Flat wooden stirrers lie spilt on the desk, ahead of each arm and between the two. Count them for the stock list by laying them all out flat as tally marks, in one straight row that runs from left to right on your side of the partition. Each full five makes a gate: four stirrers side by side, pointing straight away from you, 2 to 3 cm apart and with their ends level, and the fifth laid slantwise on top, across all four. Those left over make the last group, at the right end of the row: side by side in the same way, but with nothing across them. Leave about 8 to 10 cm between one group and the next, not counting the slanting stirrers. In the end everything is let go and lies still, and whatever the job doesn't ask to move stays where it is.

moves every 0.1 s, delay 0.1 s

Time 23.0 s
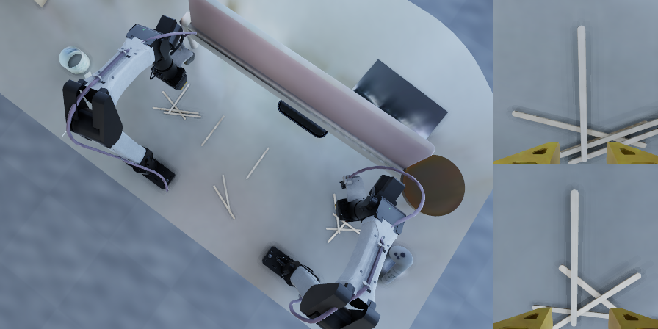C584 R578718238501600501600499510026 L437719345500600500584500446022

R496531493497501502500 L494529486497498501500
R496530492496502503500 L495527489497498501500
R497530494496502503500 L497527492
R496532494496502503500 L497529490497498501500
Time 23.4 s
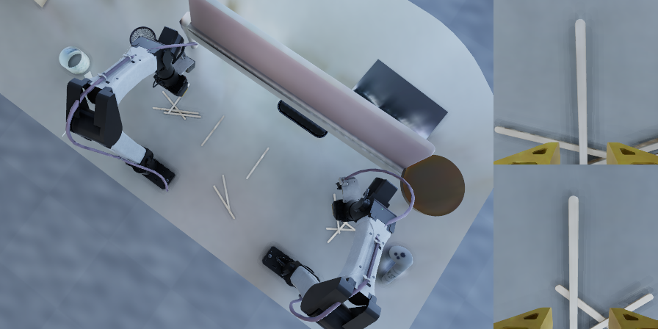C584 R578726238502600502600498509026 L436727343500600501584500446022

R495526493495501503500 L496525489496498502500
R495523493496501503500 L496524489495498502500
R496522495496501502500 L496525490495498502500
R496522494496501503500 L496526490495498502500
